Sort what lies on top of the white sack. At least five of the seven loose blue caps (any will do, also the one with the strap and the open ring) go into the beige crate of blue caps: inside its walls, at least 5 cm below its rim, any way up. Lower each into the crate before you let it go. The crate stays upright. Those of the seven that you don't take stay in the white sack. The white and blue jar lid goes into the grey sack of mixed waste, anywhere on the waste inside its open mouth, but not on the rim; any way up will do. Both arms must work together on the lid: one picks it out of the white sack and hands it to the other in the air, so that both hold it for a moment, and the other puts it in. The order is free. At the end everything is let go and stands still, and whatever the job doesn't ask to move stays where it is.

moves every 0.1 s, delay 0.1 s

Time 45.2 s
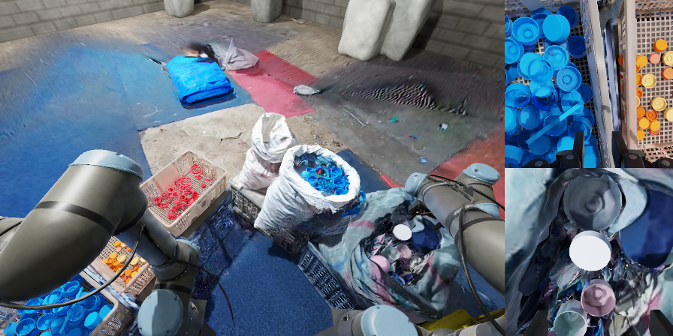C548 R676706357499600500588500452087 L329711318501600501561499579028

L567484545500505500500
L568485544500505500500
L568486542501505499500
L570487542501506500500
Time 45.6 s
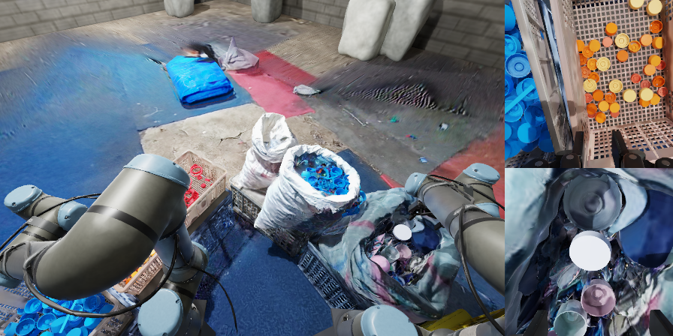C548 R676706357499600500588500452087 L354706333501600501566499575028

L571487540501506500500
L572488539500506500500
L572489537501506499500
L573490537501506499500
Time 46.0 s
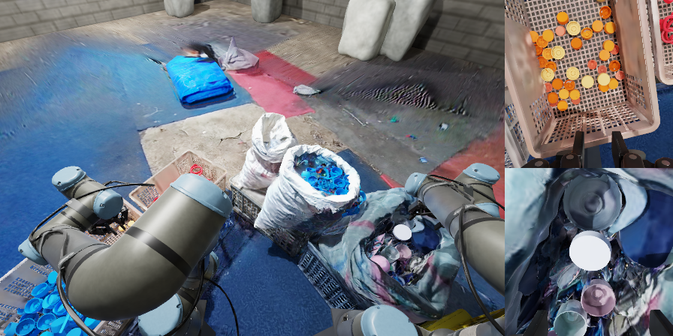C548 R676706357500600500588500452087 L379701347502600501572498570028

L574490534501506499500
L576491533500506500500
L576492531500505500500
L577493530501505500500
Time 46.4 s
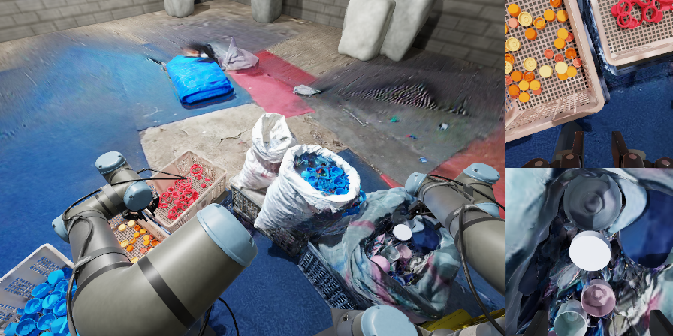C548 R676706357500600500588500452087 L405698360503600502577497564028

L576492528501505500500
L577493527501506499500
L578494526500506499500
L578495524500506499500
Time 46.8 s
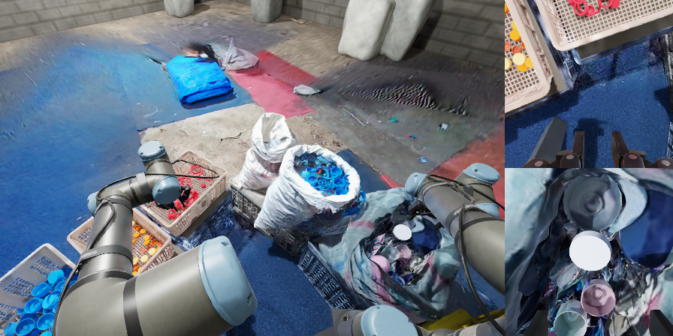C548 R676706357500600500588500452087 L433696370503600502581496558028

L579496522501506500500
L579497521501506500500
L580498519501506500500
L581498518500505500500
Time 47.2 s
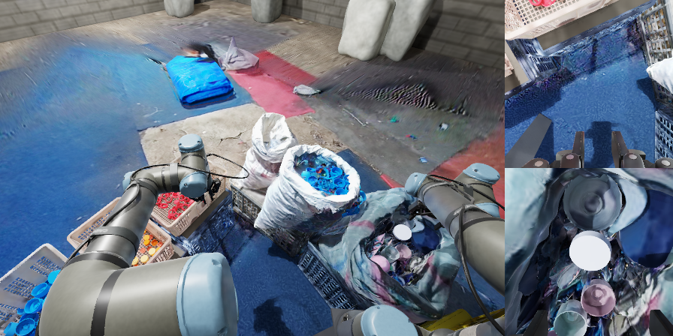C548 R676706357500600500588500452087 L461695377503600503585496552028

L581499517501505499500
L581499516501505499500
L580499515501506499500
L581499515500506500500
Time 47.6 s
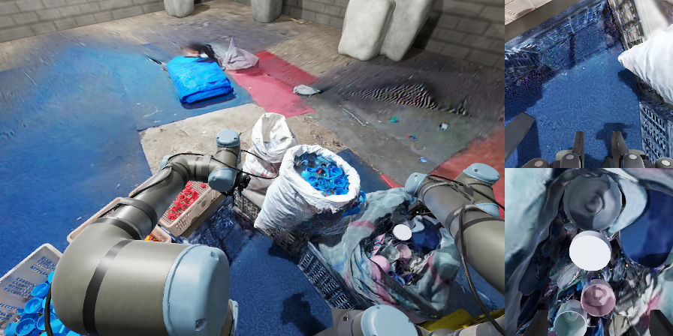C548 R676706357500600500588500452087 L490694383504600503589495546028

L580500516500506500500
L581500515501506500500
L580500515501506500500
L580500515501505500500
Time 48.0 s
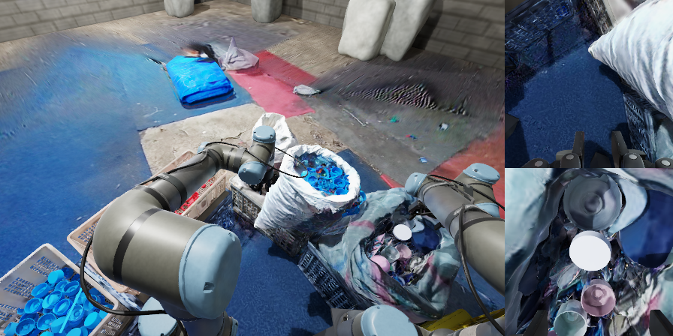C548 R676706357500600500588500452087 L519694389505600504592494539028

L580500515500505500500
L580500514500505500500
L580499514500506500500
L580500515501506500500
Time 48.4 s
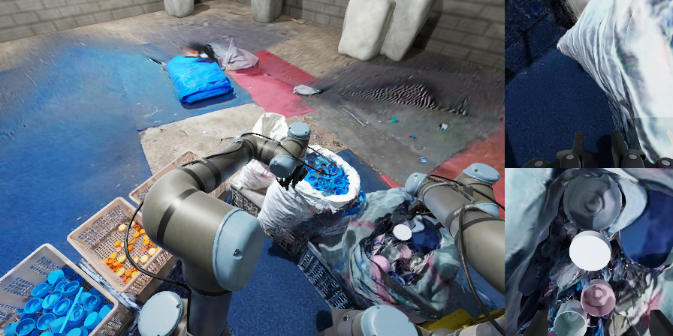C548 R676706357500600500588500452087 L548694394505600504594494533028

L580500515501506500500
L581501515501506500500
L578501513500505500500
L575501513500505500500
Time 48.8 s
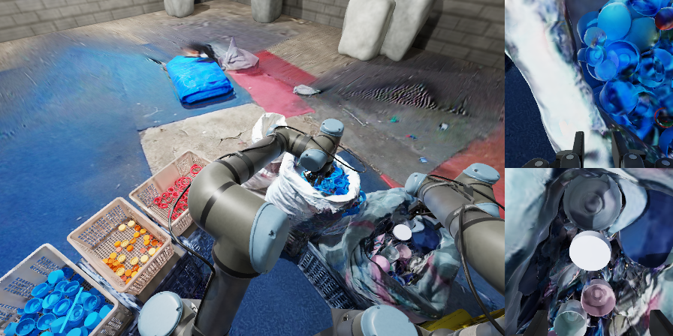C548 R676706357500600500588500452087 L577694400506600505597493525028

L563500511500504500500
L553500509500504500500
L534501505
L523501503
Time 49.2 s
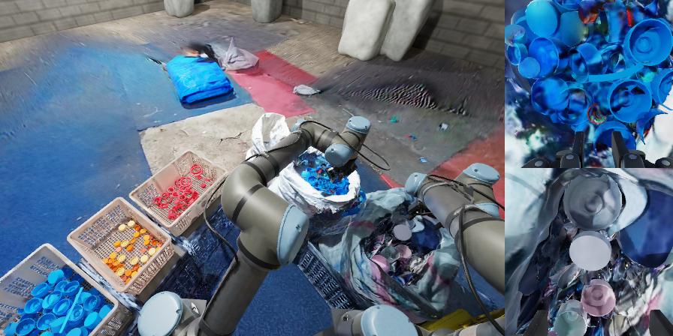C548 R676706357500600500588500452087 L597694404506600505598493521028

L509501501
L504499500
hold
hold
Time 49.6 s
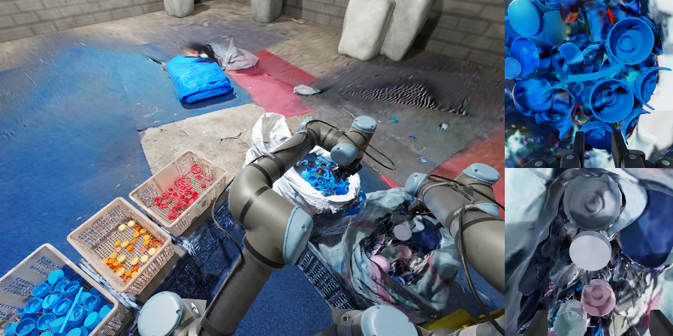C548 R676706357500600500588500452087 L603695405506600505598493520028

L499505505499500501500
L497510510498500503500
L496521517497500505500
L495528518496500505500
L497534513497500503500
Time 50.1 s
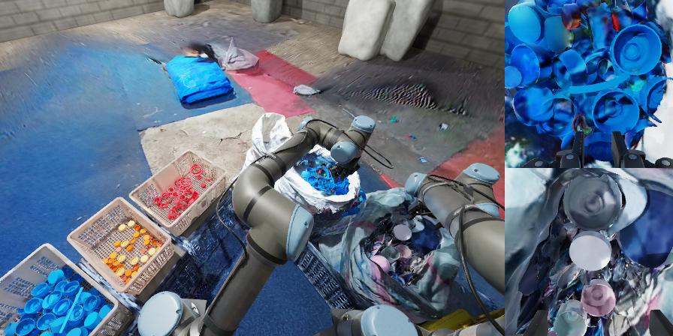C548 R676706357500600500588500452087 L602699408502600502598497520028

L498534506
L500526500
L500520500
L501509500500500501472
